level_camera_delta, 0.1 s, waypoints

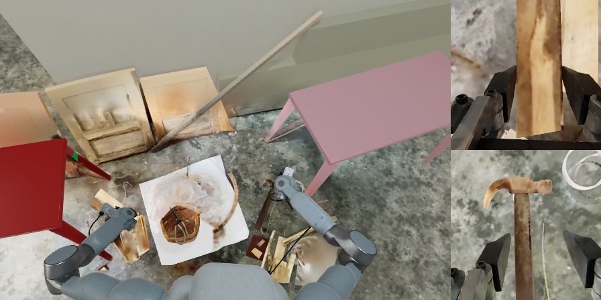R 304 1386 461, 11 96 27, 92 0 -39, 51. L -584 1465 344, -52 82 25, 50 5 86, 40. Camera 1544, 1 90 44, 100 -2 0

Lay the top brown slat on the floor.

R500500500500500500501 L429522535501504502486
